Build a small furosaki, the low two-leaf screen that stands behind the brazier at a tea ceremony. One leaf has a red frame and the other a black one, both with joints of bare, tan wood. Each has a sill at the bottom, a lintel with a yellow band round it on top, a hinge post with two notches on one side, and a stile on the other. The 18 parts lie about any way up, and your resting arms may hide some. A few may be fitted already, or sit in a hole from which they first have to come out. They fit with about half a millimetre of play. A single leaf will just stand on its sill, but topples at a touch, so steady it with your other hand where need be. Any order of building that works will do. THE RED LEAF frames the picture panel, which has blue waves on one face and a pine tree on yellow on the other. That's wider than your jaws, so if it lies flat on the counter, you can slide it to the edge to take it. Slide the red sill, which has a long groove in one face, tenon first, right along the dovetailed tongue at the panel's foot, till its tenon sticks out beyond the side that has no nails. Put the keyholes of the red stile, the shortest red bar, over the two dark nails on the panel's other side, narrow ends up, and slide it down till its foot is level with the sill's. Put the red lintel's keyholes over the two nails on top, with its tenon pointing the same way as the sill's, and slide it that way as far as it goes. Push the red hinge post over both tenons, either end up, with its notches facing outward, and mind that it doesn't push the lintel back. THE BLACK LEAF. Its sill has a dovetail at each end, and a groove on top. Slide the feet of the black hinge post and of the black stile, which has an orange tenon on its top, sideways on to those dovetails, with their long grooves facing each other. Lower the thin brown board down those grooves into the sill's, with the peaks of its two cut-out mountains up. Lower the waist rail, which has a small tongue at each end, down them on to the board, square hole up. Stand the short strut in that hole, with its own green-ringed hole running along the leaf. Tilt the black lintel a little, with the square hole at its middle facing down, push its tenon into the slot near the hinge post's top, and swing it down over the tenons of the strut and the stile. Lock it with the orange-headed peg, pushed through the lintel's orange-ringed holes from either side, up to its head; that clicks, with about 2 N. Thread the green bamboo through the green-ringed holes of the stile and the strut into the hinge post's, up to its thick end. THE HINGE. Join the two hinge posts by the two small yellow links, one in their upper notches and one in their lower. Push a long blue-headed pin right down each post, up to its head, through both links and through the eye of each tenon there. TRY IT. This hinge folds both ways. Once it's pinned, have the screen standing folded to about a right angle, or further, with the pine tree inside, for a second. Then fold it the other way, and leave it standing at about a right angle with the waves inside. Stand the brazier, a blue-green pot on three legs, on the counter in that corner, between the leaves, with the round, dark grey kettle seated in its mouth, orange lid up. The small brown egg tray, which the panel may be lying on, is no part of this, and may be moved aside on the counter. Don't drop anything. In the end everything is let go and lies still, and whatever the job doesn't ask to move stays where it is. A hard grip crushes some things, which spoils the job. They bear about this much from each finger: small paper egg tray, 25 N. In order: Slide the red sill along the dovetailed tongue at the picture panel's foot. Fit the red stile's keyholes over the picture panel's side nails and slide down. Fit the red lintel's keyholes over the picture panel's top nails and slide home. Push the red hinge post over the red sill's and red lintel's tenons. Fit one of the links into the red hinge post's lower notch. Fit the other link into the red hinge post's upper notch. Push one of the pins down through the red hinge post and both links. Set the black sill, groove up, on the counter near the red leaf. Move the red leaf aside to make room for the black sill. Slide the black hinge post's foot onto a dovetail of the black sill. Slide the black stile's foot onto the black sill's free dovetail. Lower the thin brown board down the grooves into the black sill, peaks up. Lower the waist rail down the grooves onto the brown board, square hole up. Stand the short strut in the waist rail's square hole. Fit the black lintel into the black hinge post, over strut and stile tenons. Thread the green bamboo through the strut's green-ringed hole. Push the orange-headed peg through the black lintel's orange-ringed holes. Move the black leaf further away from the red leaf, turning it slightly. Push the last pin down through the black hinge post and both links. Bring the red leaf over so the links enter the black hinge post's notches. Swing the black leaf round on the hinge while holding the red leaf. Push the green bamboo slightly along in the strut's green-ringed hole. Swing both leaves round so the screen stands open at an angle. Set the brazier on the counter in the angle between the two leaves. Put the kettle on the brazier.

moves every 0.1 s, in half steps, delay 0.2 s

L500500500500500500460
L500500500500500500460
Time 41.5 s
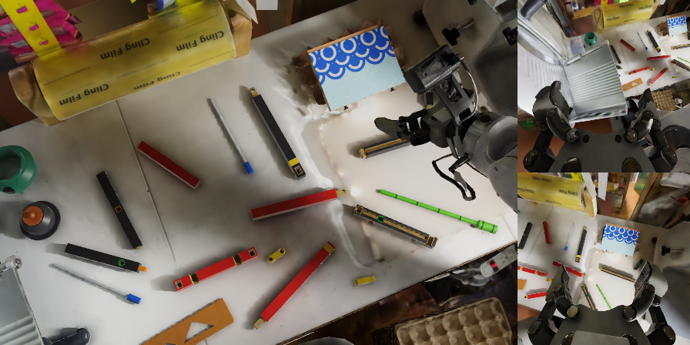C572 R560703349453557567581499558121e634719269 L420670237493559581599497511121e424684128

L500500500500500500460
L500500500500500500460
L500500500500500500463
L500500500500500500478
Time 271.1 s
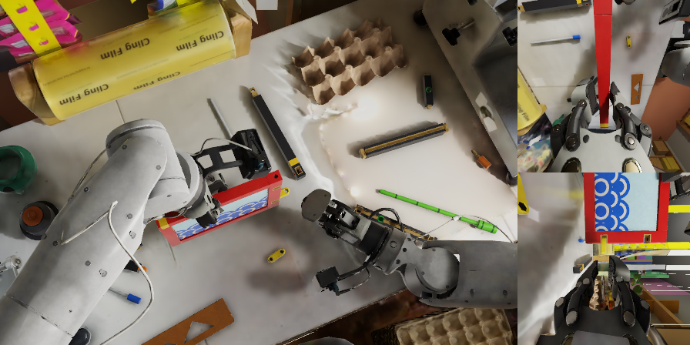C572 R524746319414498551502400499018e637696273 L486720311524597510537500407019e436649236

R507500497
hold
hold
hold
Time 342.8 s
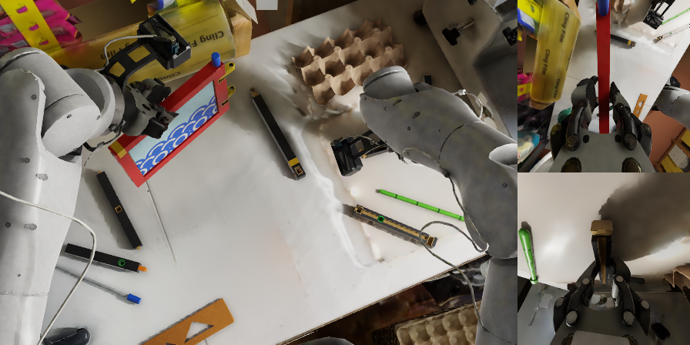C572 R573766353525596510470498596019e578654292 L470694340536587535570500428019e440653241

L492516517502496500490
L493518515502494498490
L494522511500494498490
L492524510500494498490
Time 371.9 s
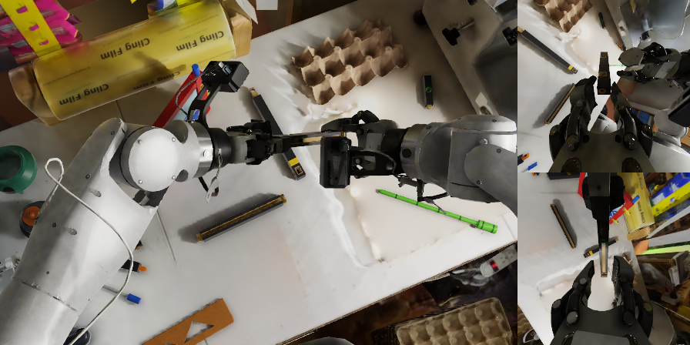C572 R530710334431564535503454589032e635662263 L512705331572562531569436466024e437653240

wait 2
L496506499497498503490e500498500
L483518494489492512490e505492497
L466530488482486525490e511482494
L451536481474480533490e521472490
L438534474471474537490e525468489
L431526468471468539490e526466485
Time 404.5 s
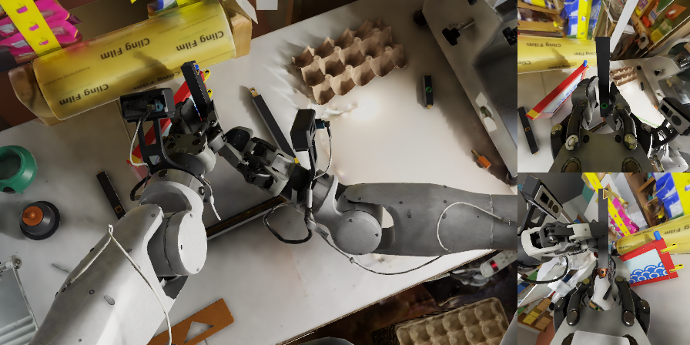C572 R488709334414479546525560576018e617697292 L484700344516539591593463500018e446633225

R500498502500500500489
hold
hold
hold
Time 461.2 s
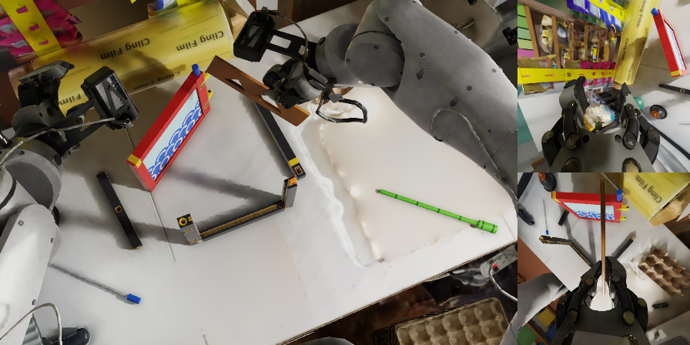C572 R508707352444582511540515590006e588644282 L439673340503550586537580452056e428633208

L502496498
hold
hold
hold
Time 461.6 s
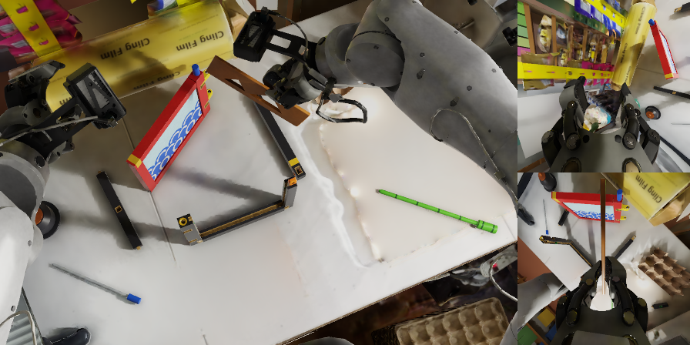C572 R508707352444582511540515590006e588644282 L439670339506550586541577452056e427633206

R494490480501486494494
R491480459505472487494
R483482445507468487494
R481490438507470487494
R484500433507470487494
R482500431507470487494
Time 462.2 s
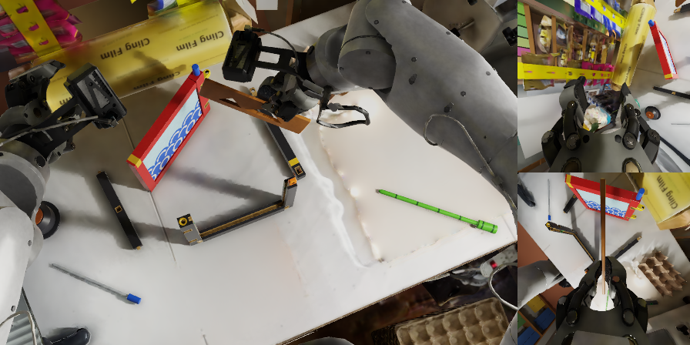C572 R506704344450586504524510597006e587642280 L439670339506550586541577452056e427633206

R482500433507472487494
R482500433507470487494
R484502431505470487494e501496496
R486502435505470487494e502500500
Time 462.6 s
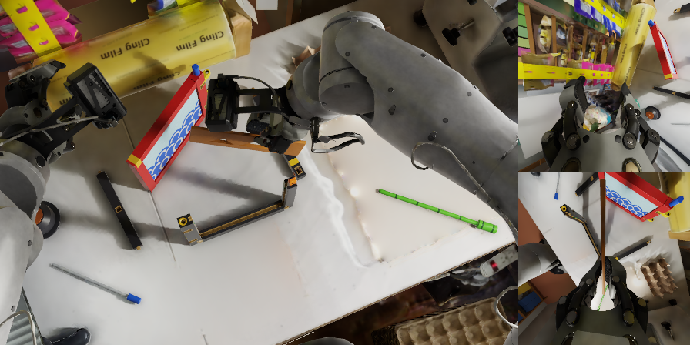C572 R503704330458591498504504600006e585638277 L439670339506550586542577452056e427633206

R489502459501482494494
R492514470504482493494
R494524470505476489494
R488522469504478493494e495512515
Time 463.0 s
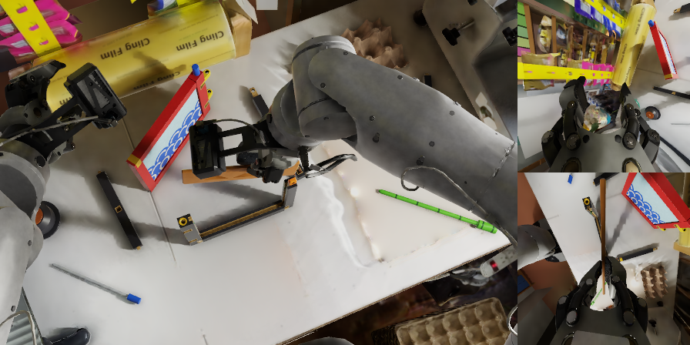C572 R501705320465594495487501599006e585638276 L439670339506550586542577452056e427633206

R493524484501486494494e501520523
R498526491499488496494
R500524498501490496494
R498518498501492496494
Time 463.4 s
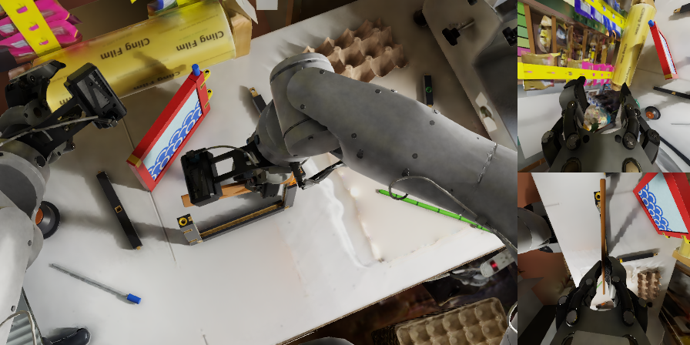C572 R500709316471596493474499596006e584640278 L439670339506550586542577452056e427633206

R499516496500494498494e504520519
R498516498500494498494e507524524
R498516498498494498494
R498518498500494498494
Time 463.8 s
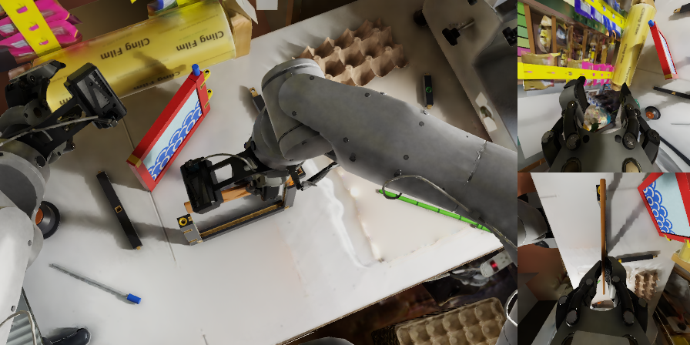C572 R500712316474596493469499595006e583642281 L439670339506550586542577452056e427633206

R498512500
R498506498
Re504512511
Re504512509
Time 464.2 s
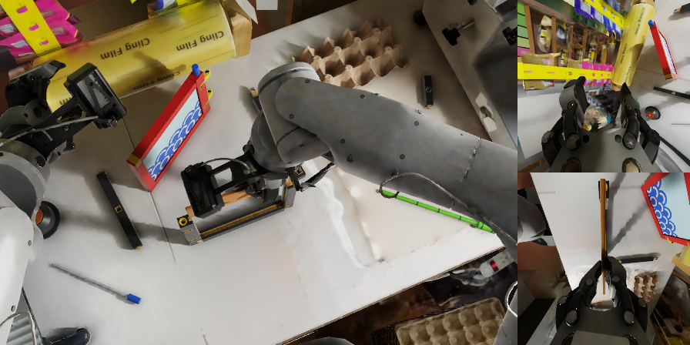C572 R500714316475597492466499594006e584644283 L439670339506550586542577452056e427633206

hold
hold
hold
hold
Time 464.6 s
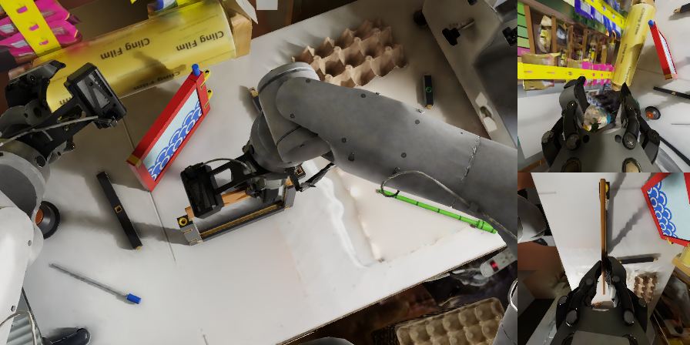C572 R500715315475597492466499594006e584645284 L439670339506550586542577452056e427633206

R500506500
R498510502500498498494
R498514500
R496514499
R496510499500498498494e502520517
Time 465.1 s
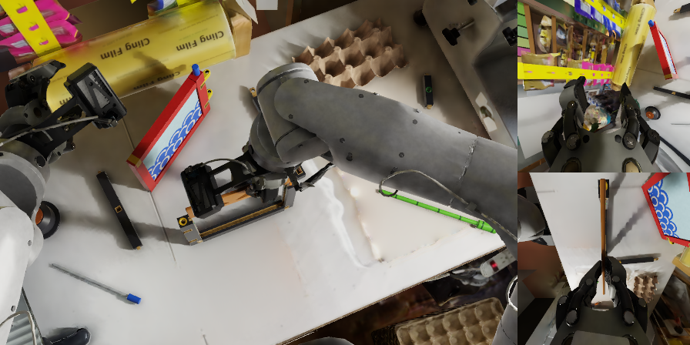C572 R500716316476597492465499594006e584646285 L439670339506550586542577452056e427633206

R498506498e505518515
R497502497
hold
hold
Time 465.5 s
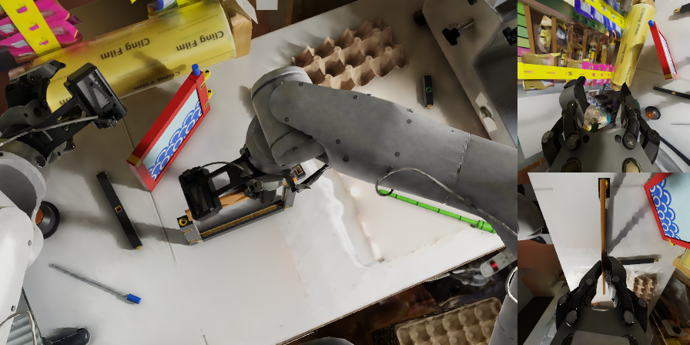C572 R499718316477597492464499593006e584648287 L439670339506550586542577452056e427633206

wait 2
R500506500
R500510500
R500512498
R500514498
R500514500e507518514
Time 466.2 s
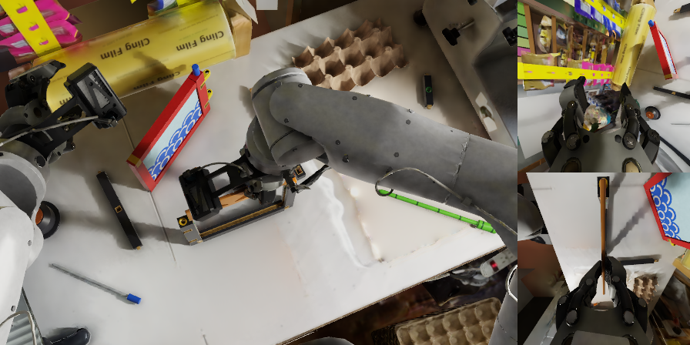C572 R499719316477597493464499593006e584649287 L439670339506550586542577452056e427633206

R500514500e509520514
R498508498
R501504496
hold
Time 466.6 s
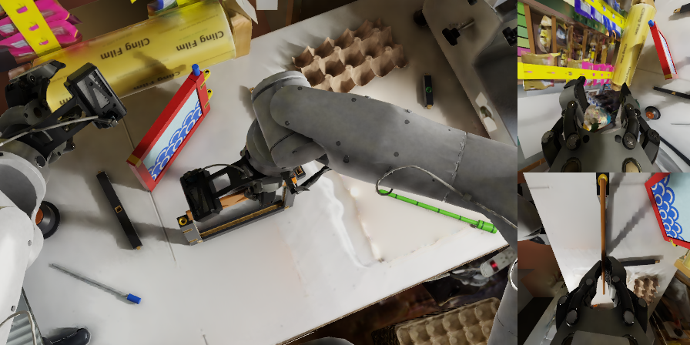C572 R499721316477597493464499593006e585651289 L439670339506550586542577452056e427633206

hold
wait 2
R500506500
R500512500
R500514500
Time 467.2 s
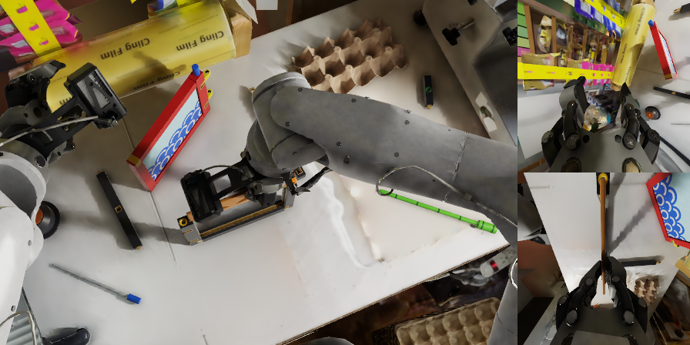C572 R499721316477597492464499593006e585651289 L439670339506550586542577452056e427633206

R500516498
R500512500
R500512500e504516509
R502514500e506518511
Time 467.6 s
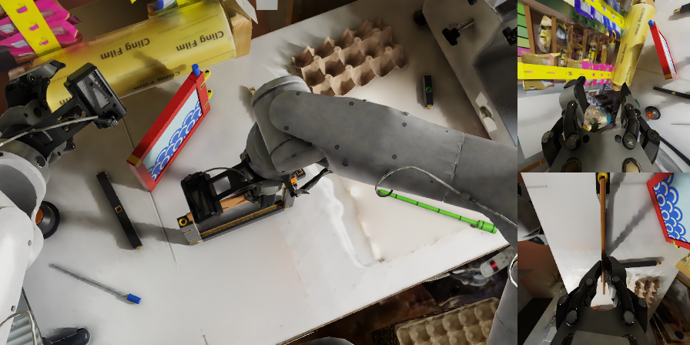C572 R499723316477597493464498593006e585652290 L439670339506550586542577452056e427633206

R500512498
R500506498
hold
hold
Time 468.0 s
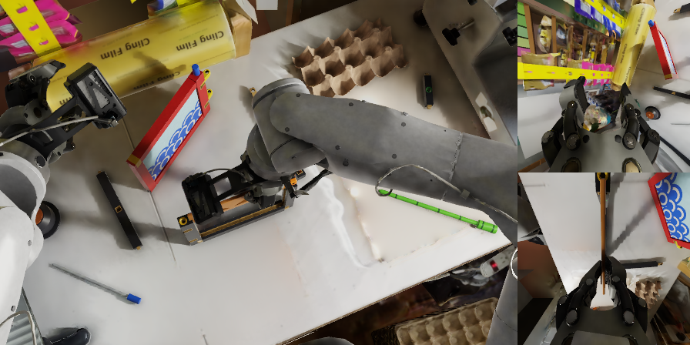C572 R499725316477597493464499593006e586655291 L439670339506550586542577452056e427633206

hold
R500512498
R500524498
R502530498
R502530500
R502530500
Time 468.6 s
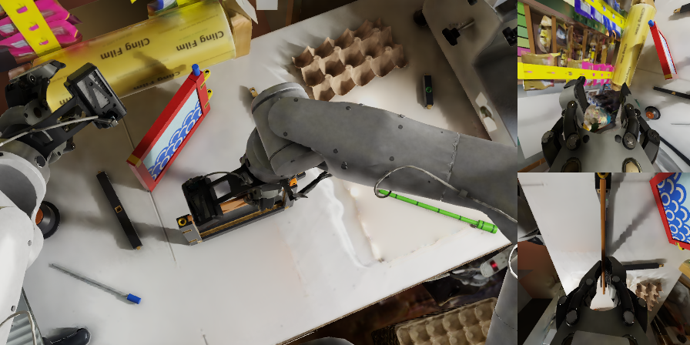C572 R499728316477597493464498593006e585656292 L439670339506550586542577452056e427633206

R502530500
R502528498
R502528498
R502530500
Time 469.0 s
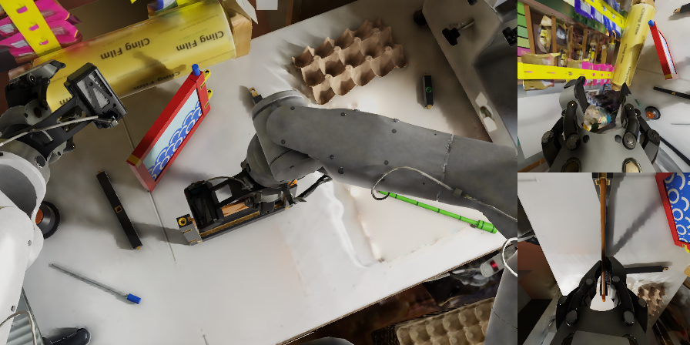C572 R499734316477597493464499593006e585658293 L439670339506550586542577452056e427633206

R502530500
R500528500
R500528500
R502530498
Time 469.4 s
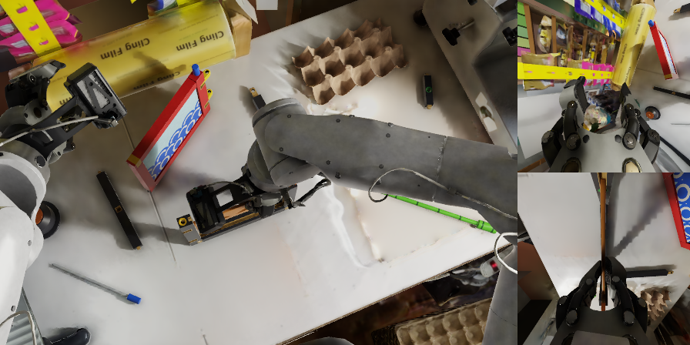C572 R499740316477597492464499593006e585660295 L439670339506550586542577452056e427633206

R502530498
R502530498
R502530500
R502526500
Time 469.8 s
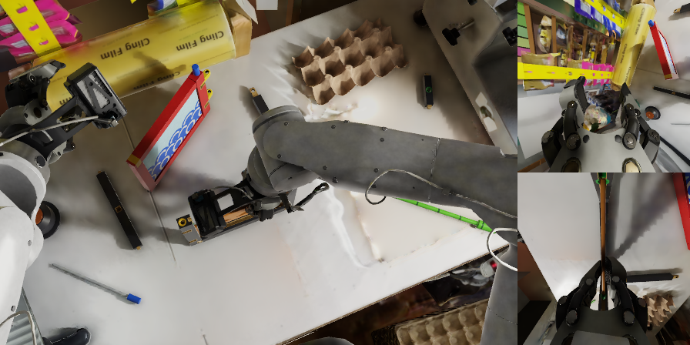C572 R499745316477597493464499593006e585662296 L439670339506550586542577452056e427633206

R502522500
R500518498
R500512498
R500510500
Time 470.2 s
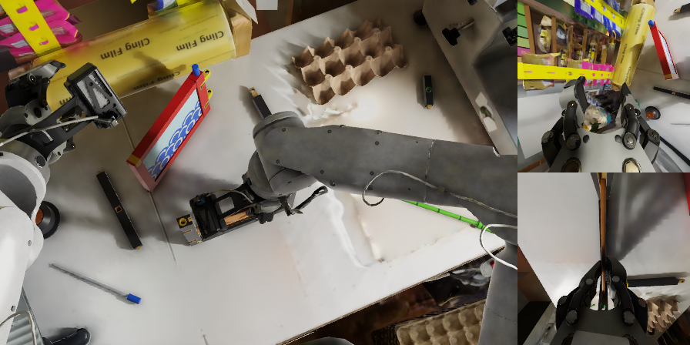C572 R499749316477597492464499593006e584664297 L439670339506550586542577452056e427633206

R502512500
R502514500
R500514500
R500510500
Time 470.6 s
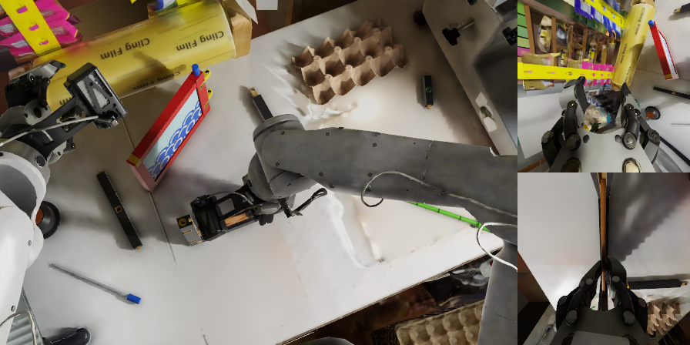C572 R499752315477597492464499593006e584665297 L439670339506550586542577452056e427633206

R500506500
hold
hold
hold
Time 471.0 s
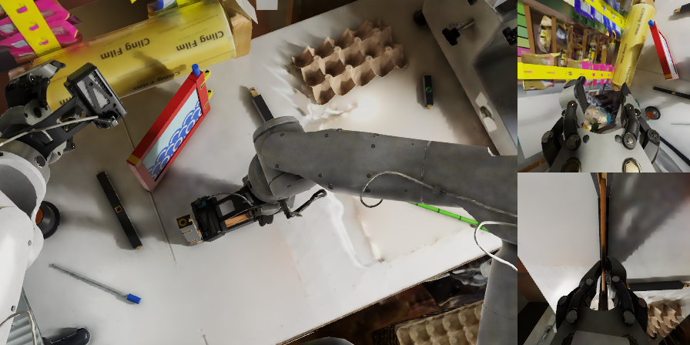C572 R499753315477597492464499593006e584666297 L439670339506550586542577452056e427633206

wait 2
R502500500500502500514
R502500500500502500510
R500498500500500500507
hold
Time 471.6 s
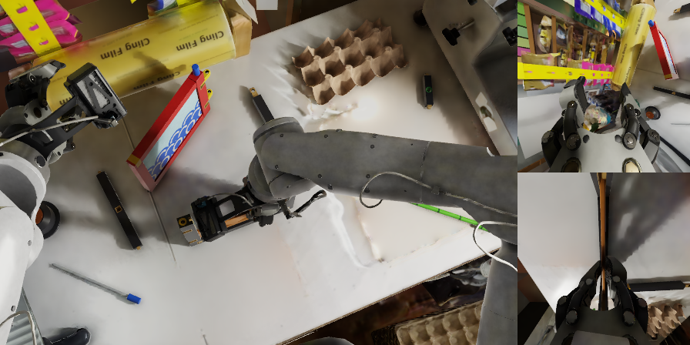C572 R499754315477597492465499594011e584666297 L439670339506550586542577452056e427633206

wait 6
R503482503
R507464504
R509450506
R511446506
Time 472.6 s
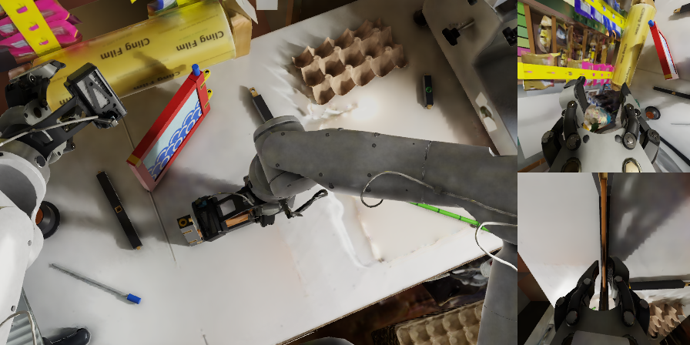C572 R500752315477597492465499594015e584665297 L439670339506550586542577452056e427633206

R505466505
R500488502
hold
hold
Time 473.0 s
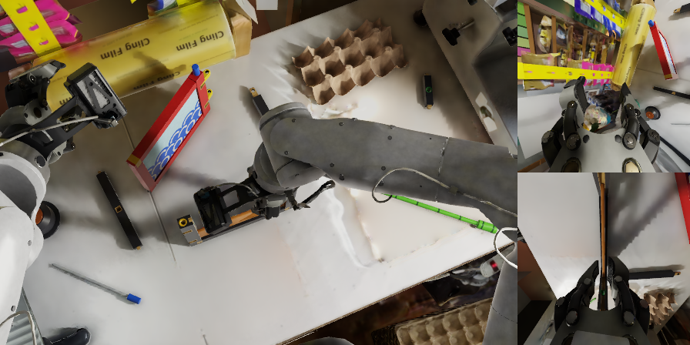C572 R501744317477597493465499594015e587662295 L439670339506550586542577452056e427633206

L500500500500502500484
L500500500500502500484
L500500500500500500490
hold
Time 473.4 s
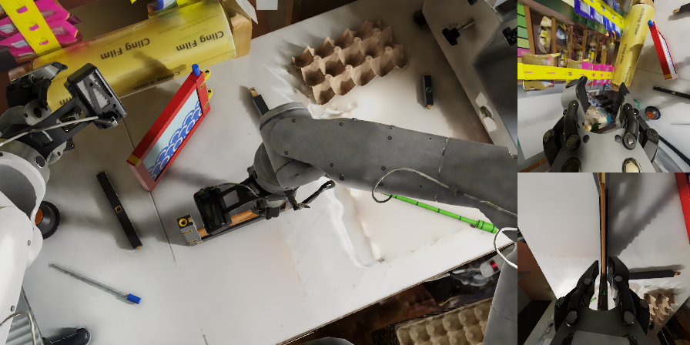C572 R501744316477597492465499594015e587662295 L439670339507550586541577452046e427633206

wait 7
L502502500e502500500
L506508501499496494500e503498503
L510516502499492485500e505498505
L510524502496488481500e507498506
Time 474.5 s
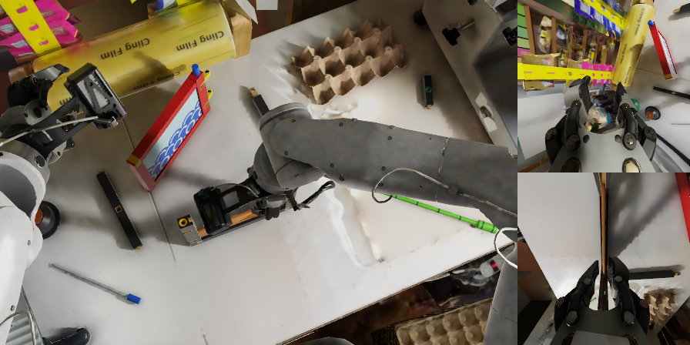C572 R501744316477597492465499594015e587662295 L439670339507550586542577452041e427633206

L510534502495482474500e510496508
L510542500494478470500e512496511
L507554495490474469500e512496511
L502560492488470469500e513496513
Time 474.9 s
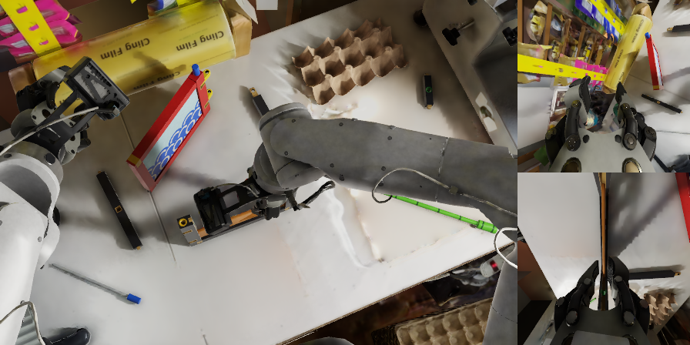C572 R501744316477597492465499594015e587662295 L442675339506550586560567457041e429632207

L499570485485468468500e513496513
L495576478483464467500e513496513
L490580471480462469500e513496513
L489584465478462471500e513498513
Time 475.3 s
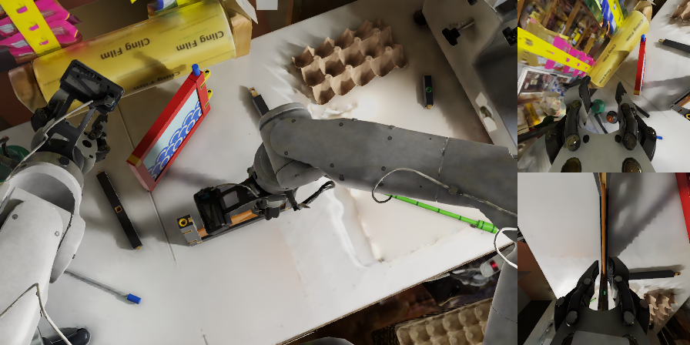C572 R501744316477597492465499594015e587662295 L443687337500556583583547469041e432631210

L488580461479462475500e514498511
L491576457478466477500e512498511
L493566457480470481500e510498508
L492554463483474486500e508498508
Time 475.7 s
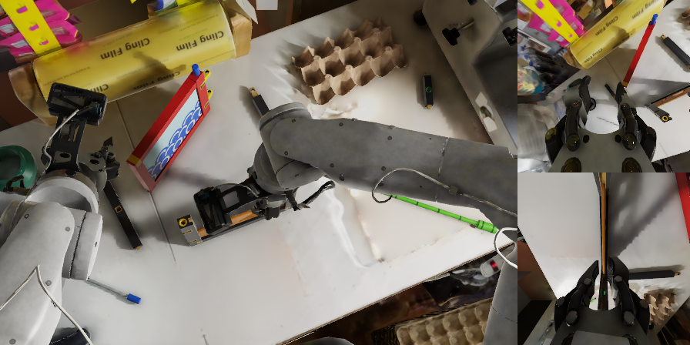C572 R501744316477597492465499594015e587662295 L441702330491569572596524489041e434631212

L496542471486480489500e507498506
L496526481491488494500e503500503
L498512491e502500500
L498504498
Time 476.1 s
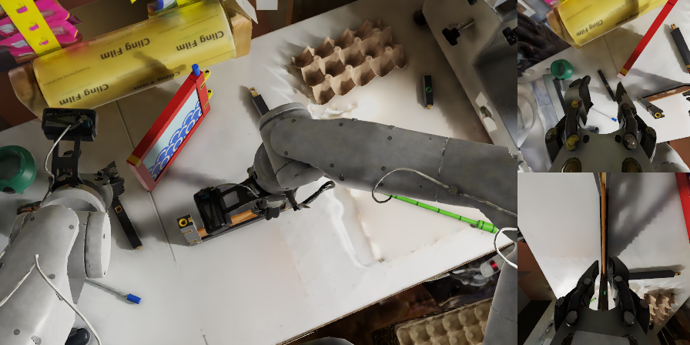C572 R501744316477597492465499594015e587662295 L440712324487577562599514504041e436630213

hold
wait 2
L494520499497492497500e499506512
L486570497486476489500e501522541
L483628492472460477500e506544577
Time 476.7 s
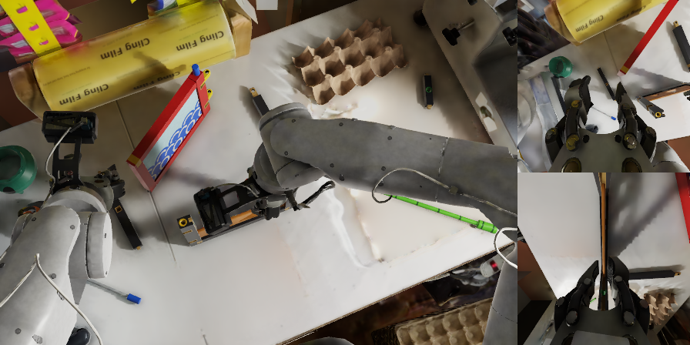C572 R501744316477597492465499594015e587662295 L440713323486578561599513505041e436631215

L489670477461450473500e509564598
L500680463458448476500e511576599
L515656458464456480500e513574583
L517604469474472486500e509552551
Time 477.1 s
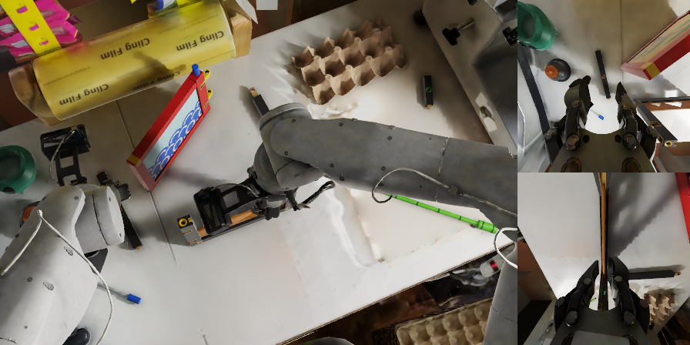C572 R501744316477597492465499594015e587662295 L438739320484591539594502534041e437639228

L506544489489490495500e504524521
L500508500
hold
hold
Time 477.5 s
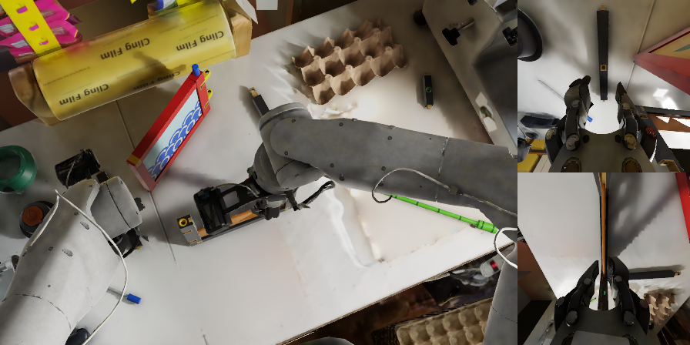C572 R501744316477597492465499594015e587662295 L440757315487597522587501549041e439648238

hold
L497506503
L497514505
L497518505
L499516504
L497514503
L497514503
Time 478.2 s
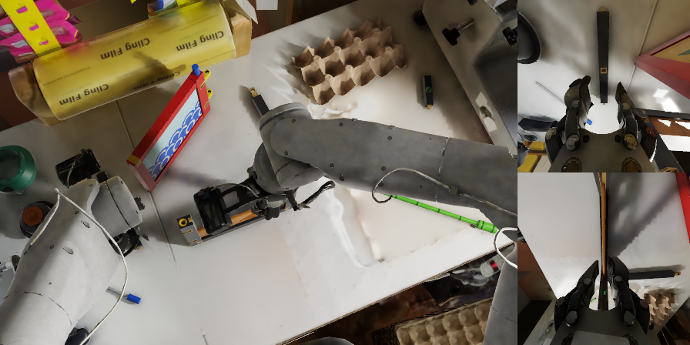C572 R501744316477597492465499594015e587662295 L440759315487597522587501549041e439650239

L497512503
L497510503
L497510505
L497510503
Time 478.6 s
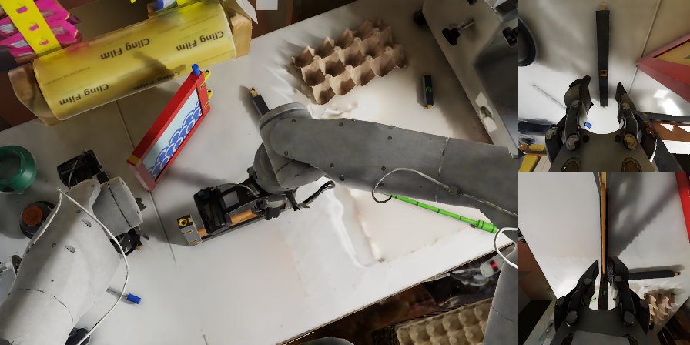C572 R501744316477597492465499594015e587662295 L439761316487597522587501549041e439651240

L497510503
L497510503
L497510503
L497510503
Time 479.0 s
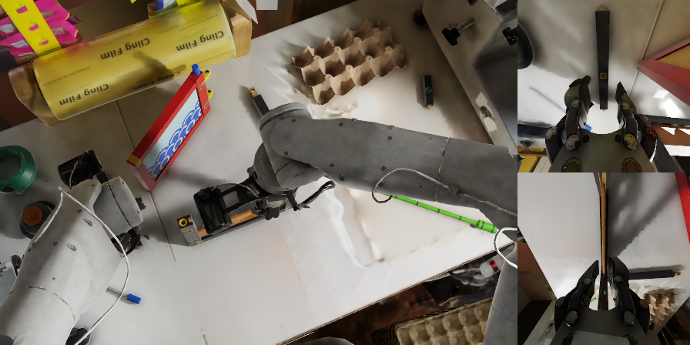C572 R501744316477597492465499594015e587662295 L439763316487597522587501549041e439653241

L497510503
L497510503
L498510502
L498508502
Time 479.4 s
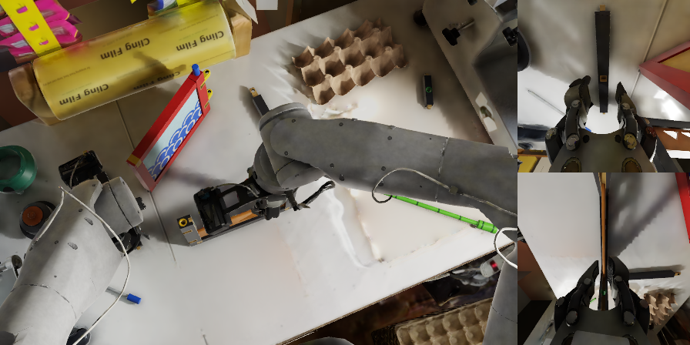C572 R501744316477597492465499594015e587662295 L439765317487597522587501549041e439654242

L498504502502500500466
L500502502502500500466
L500502500500500500479
L500500500500500500490
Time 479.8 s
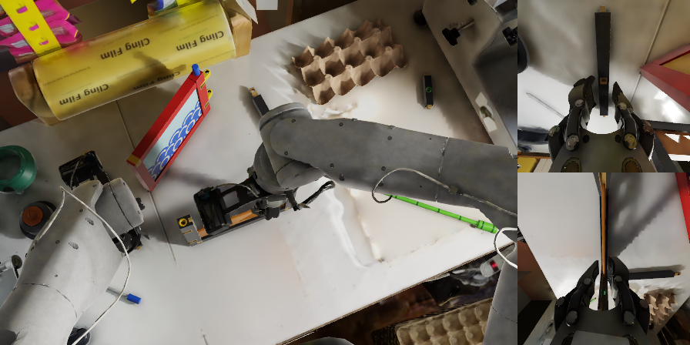C572 R501744316477597492465499594015e587662295 L438766317486596523587501549023e438655242

L500500500500500500490
L500500500500500500490
hold
hold
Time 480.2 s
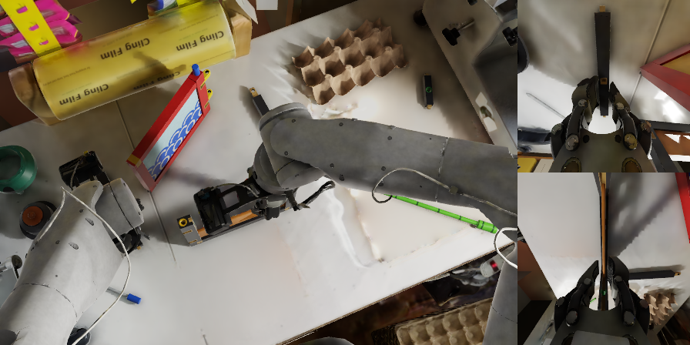C572 R501744316477597492465499594015e587662295 L438766317486596523587501549017e438655242

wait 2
R507476506e505490495
R520424511e514468481
R527380516e524450466
R521392517e521456470
R510446512e510480484
R503486505
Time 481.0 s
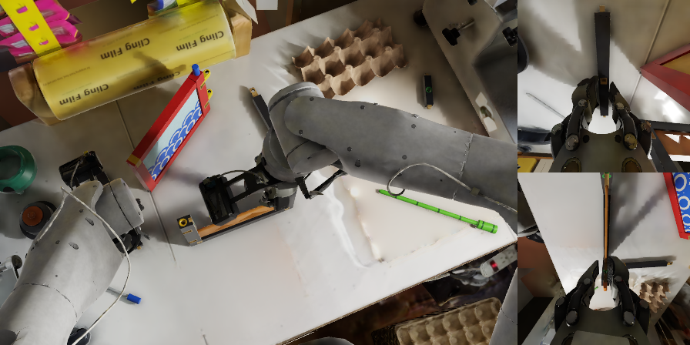C572 R505729317477597491464500593015e590656292 L438766317486596523587501549017e438655242

hold
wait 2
R512496511500506502500e511498496
R545488539503520507500e544494485
R587478570507538514500e586496470
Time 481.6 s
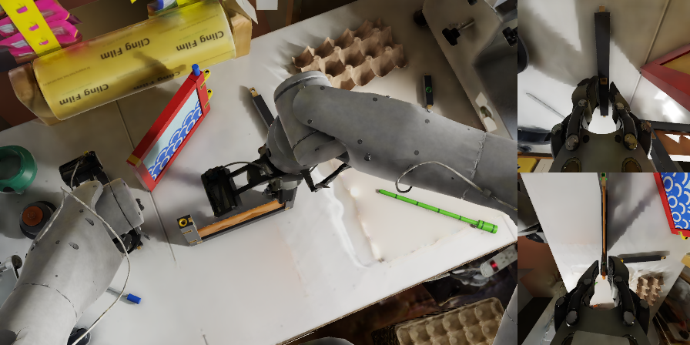C572 R506725318477597492465499594015e593654289 L438766317486596523587501549017e438655242

R620470586507550524500e621504453
R634472581505556532500e637520438
R629484567502556537500e636540432
R607496544499550543500e623558435
